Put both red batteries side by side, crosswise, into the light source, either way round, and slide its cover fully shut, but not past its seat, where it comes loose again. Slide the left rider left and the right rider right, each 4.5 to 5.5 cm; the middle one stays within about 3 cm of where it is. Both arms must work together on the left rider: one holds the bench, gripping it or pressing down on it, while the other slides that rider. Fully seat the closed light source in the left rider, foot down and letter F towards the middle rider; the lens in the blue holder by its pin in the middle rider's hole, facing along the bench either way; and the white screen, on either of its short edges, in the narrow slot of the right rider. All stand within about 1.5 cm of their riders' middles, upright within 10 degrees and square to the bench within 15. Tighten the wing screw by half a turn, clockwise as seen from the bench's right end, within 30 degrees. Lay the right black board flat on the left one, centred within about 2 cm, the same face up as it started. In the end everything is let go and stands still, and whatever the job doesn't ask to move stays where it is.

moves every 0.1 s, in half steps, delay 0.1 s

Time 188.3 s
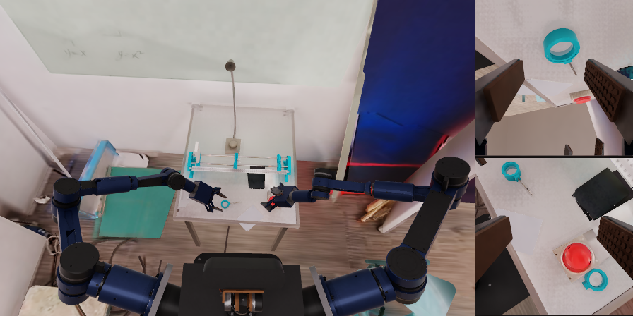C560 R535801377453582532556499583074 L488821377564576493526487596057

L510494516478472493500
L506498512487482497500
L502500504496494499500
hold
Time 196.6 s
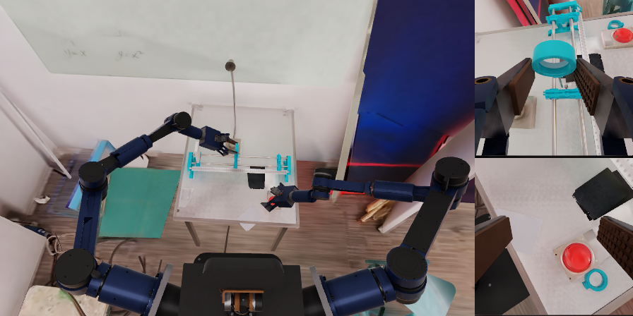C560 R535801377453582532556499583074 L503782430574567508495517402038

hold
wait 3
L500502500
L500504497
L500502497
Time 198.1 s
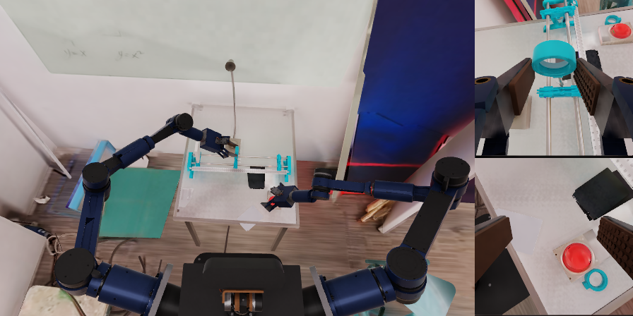C560 R535801377453582532556499583074 L503785429573568506494516401038

hold
L499502502
L498502503
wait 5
L499502502
L497504500
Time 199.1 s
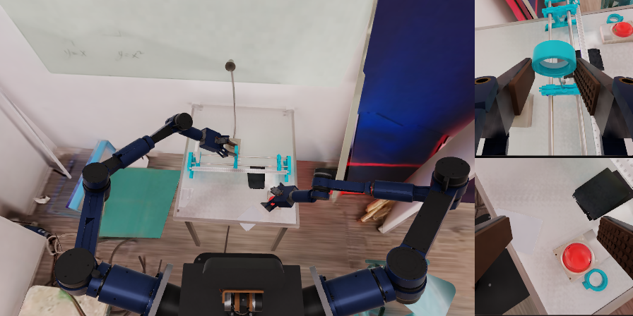C560 R535801377453582532556499583074 L502785430573568507494516402038

L498504499
L500504500
hold
L500504500
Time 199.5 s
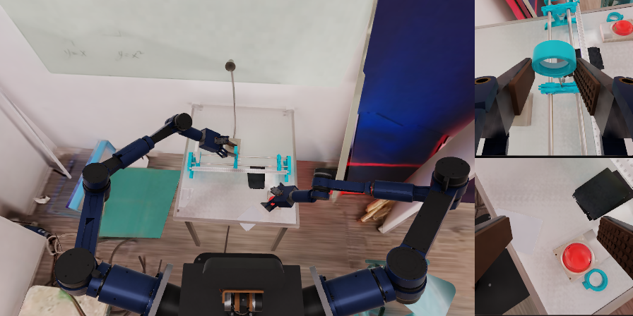C560 R535801377453582532556499583074 L502786430573568507494516402038

L500506500
L500504500
L500504500
L500504500
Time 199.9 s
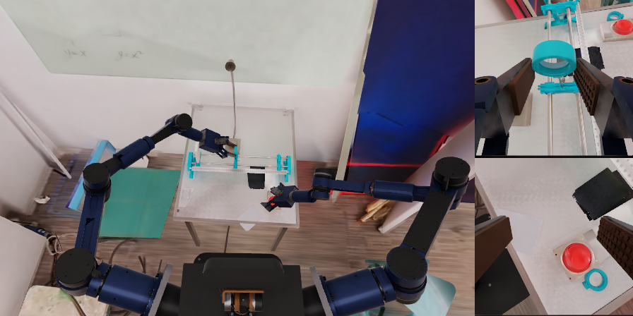C560 R535801377453582532556499583074 L502787429573568507494516401038

L500504500
L500504500
L500504500
L500504500
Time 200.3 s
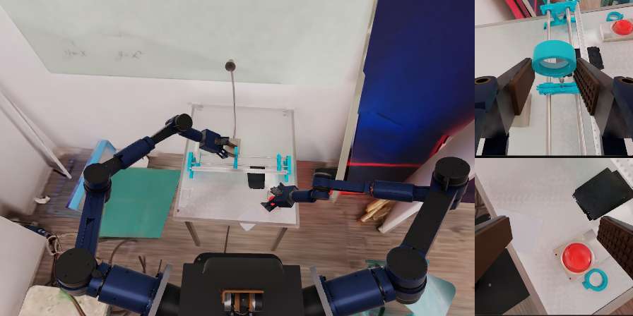C560 R535801377453582532556499583074 L502787429573568506494516401038

L500504500
L500506500
L499504502
L500504500
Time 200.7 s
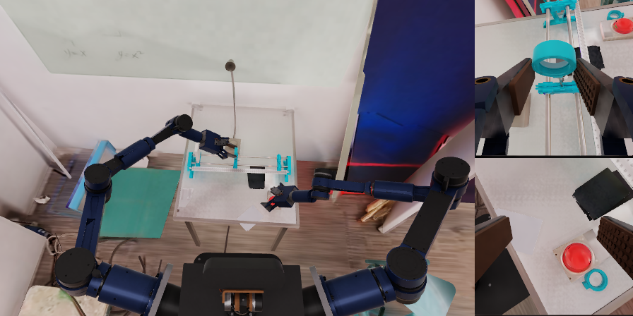C560 R535801377453582532556499583074 L502788429573568506494516401038

L500504500
hold
L500504500
L500506500
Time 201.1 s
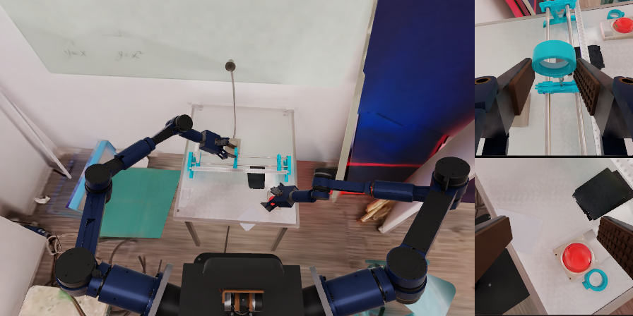C560 R535801377453582532556499583074 L502789429573568506494516401038

L500504500
L500504500
L499504502
L500504500
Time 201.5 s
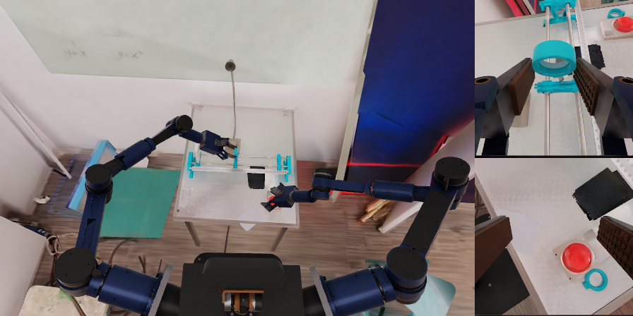C560 R535801377453582532556499583074 L502790429573568507494516401038

L500500500
L500500500
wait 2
L500502500500500500520
L500502500500500500520
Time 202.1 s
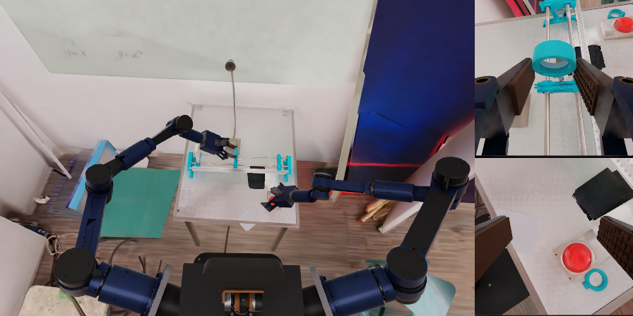C560 R535801377453582532556499583074 L502790429573568507494516401040

L500502500500500500515
hold
hold
hold
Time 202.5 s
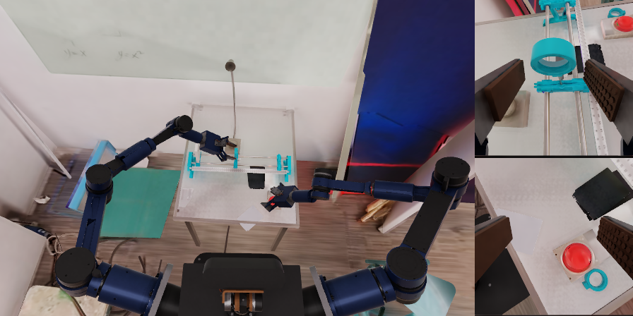C560 R535801377453582532556499583074 L502790429573568507494516401056

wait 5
L481474498
L463450496
L456446498
L453442504
L474466500
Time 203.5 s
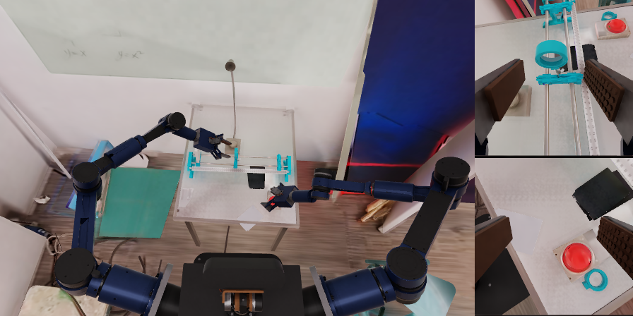C560 R535801377453582532556499583074 L495782428573568506494516401056

L492490501
hold
hold
hold
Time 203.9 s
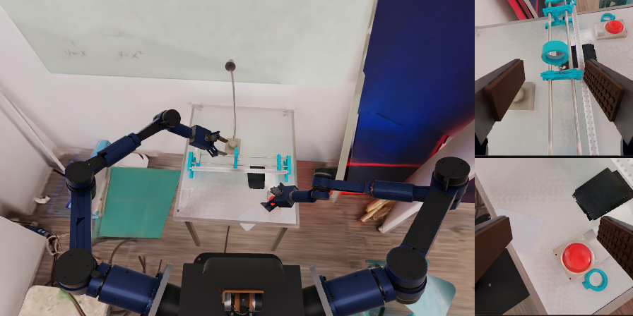C560 R535801377453582532556499583074 L492779429573568507494516402056

R500496500
R500492500
R500494500520466488500
R500498500540432476500
R500500500544426471500
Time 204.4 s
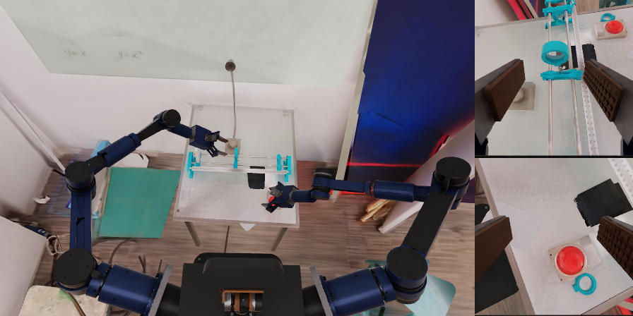C560 R535800377453582532538486591074 L492779429573568507494516401056

R502502501542428470500
R500500500522462485500
R498500499504494498500
hold
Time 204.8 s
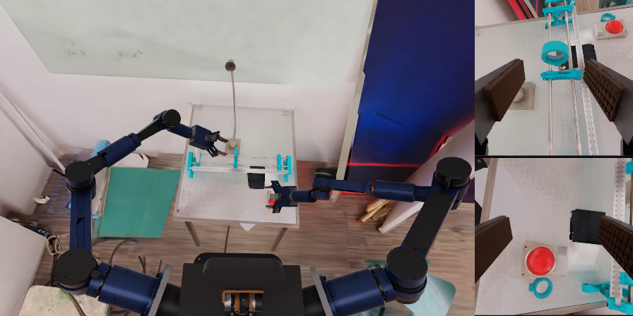C560 R535800377453582533497461592074 L492779429573568507494516401056

hold
R500504503500498497500
R497520507497494490500
R490538512497488482500
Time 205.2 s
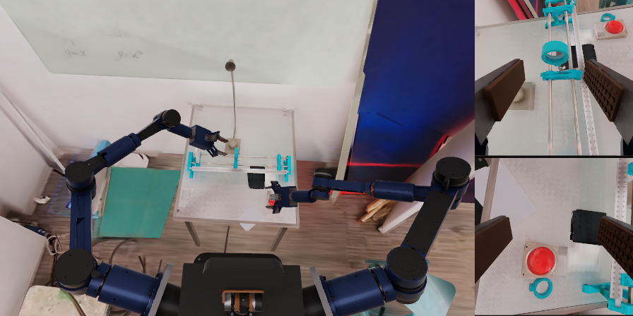C560 R535801377454583532495462592074 L492779429573568507494516401056

R483550509495482478500
R473558502490478474500
R466562488487472472500
R457556471486468473500
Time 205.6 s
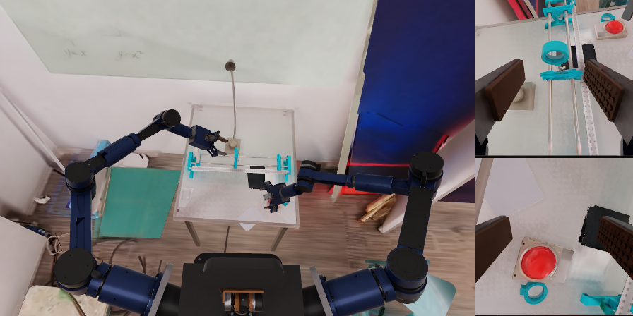C560 R532813379467592521474470592074 L492779429573568507494516401056

R450548460482466475500
R444538445479462478500
R445526438480466484500
R449516439482470488500
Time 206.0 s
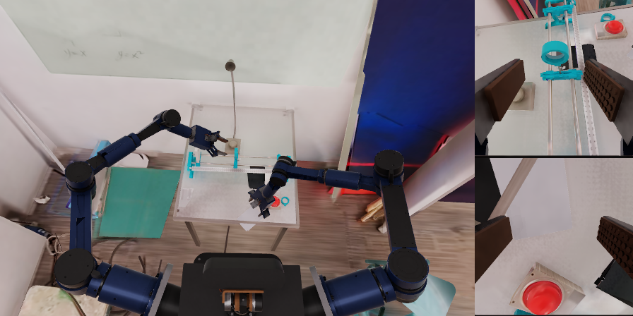C560 R523822369482598500446490584074 L492779429573568507494516401056

R460510450485476493500
R477504468491488498500
R490502487
hold
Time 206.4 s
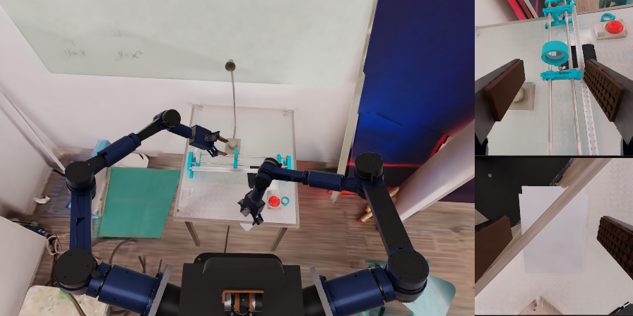C560 R516824360486598489434499576074 L492779429573568507494516401056

hold
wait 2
R502514501
R506540502
R508546499
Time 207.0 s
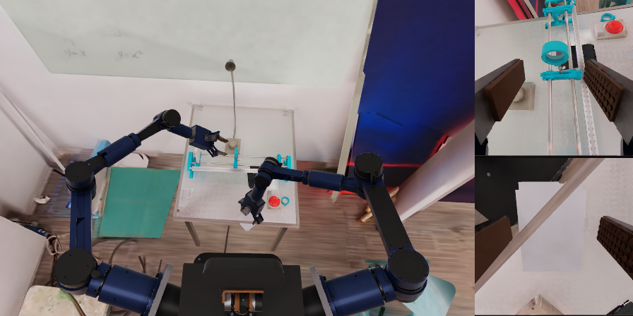C560 R516826361487599489435499576074 L492779429573568507494516401056

R504524498
R501506498
hold
hold
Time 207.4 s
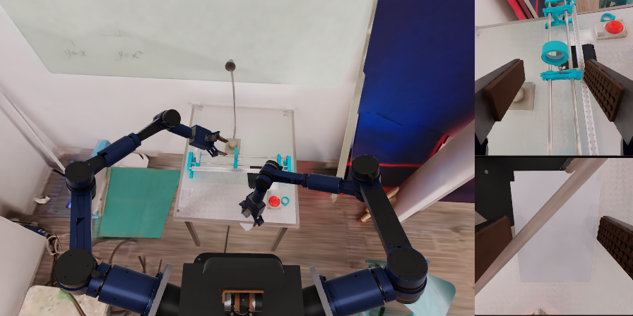C560 R517830361487598489435500576074 L492779429573568507494516401056

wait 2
R498502499
R498504499
R498504499
hold
R500504500
R500504500
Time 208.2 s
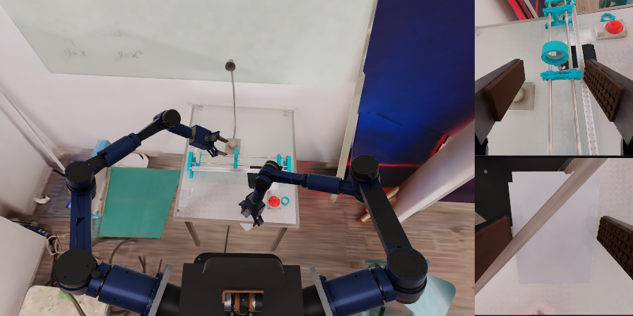C560 R517831361487598489435500576074 L492779429573568507494516401056

R498504499
R498504499
R500504500
R500504500
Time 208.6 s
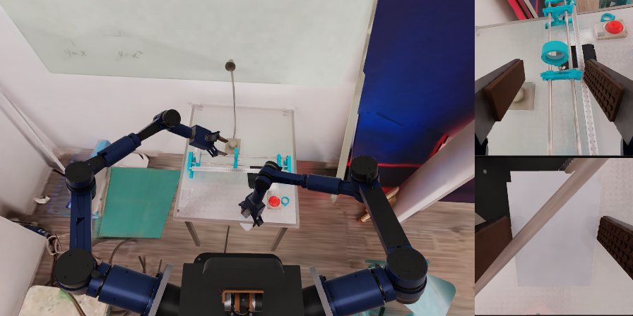C560 R517832361487598489435500576074 L492779429573568507494516401056

R500504500
hold
R500504500
R500504500
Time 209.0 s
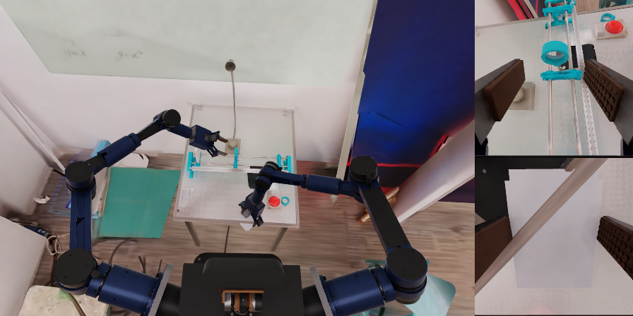C560 R517832361487598489435500576074 L492779429573568507494516401056

R500504500
R500500500
R500500500
R500500500
R500496500
R500496500
hold
R500502500
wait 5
R500502500500500500493
R500502500500500500493
R500500500500500500494
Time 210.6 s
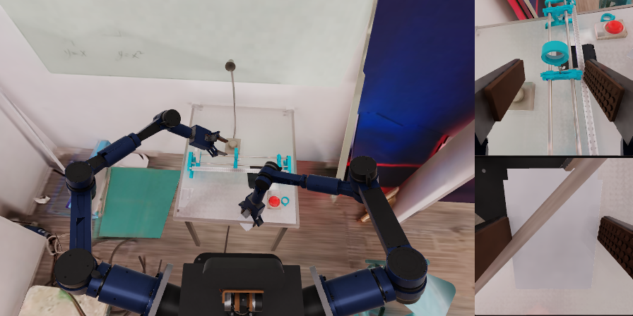C560 R517832361487598489435500576075 L492779429573568507494516401056

R500500500500500500495
R500500500500500500495
R500500500500500500505
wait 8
R500498500
R500496500
R503496500
R503496500
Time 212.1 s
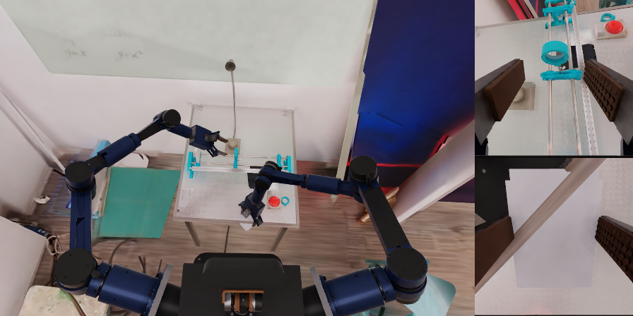C560 R516832361487598489435500576072 L492779429573568507494516401056

hold
hold
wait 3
R500478500
R500456500
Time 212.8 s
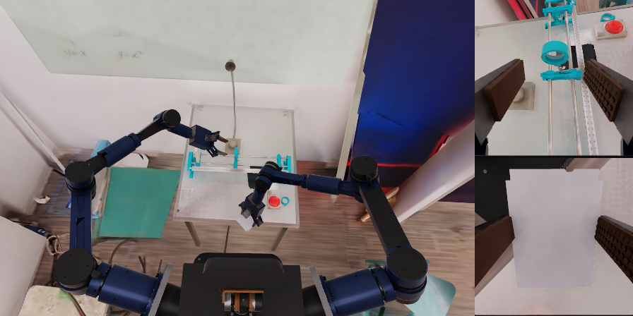C560 R517831360487598489435500576071 L492779429573568507494516401056

R499470504
R500492503
hold
hold
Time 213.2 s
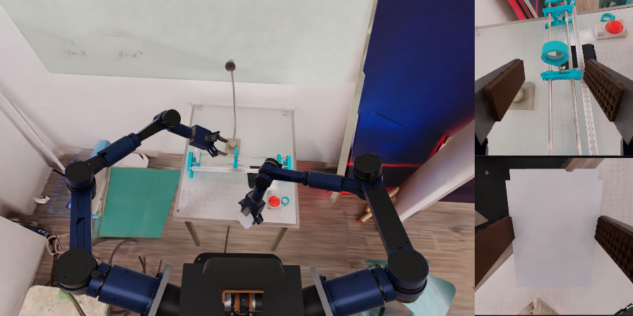C560 R516826361486599490435499576071 L492779429573568507494516401056

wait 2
R499500502500504500500
R499498504500510497500
R501494506500516497500
R502492507501520498500
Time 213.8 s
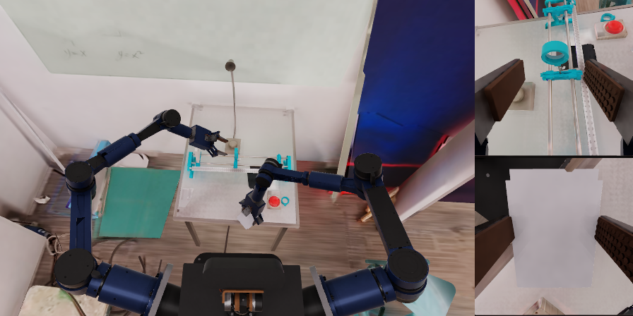C560 R517826361487599489439500579071 L492779429573568507494516401056

R504492514501524496500
R501490511501528496500
R501490511501530498500
R503488512500532497500
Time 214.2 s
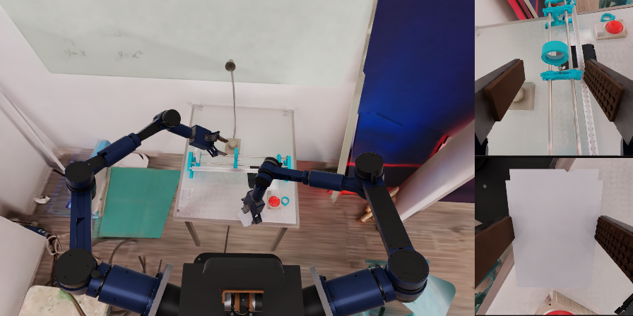C560 R517824363488599492456502590071 L492779429573568507494516401056

R505486517501536496500
R502486517502540497500
R503486515502540497500
R503484515502542497500
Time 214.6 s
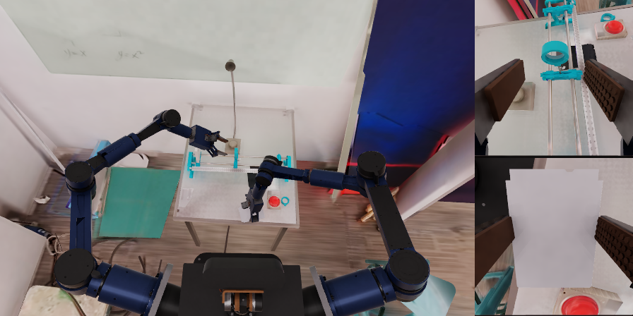C560 R518822366489599496484502599071 L492779429573568507494516401056

R502482517501544498500
R503482518501544498500
R503482518501544498500
R502482517503544500500
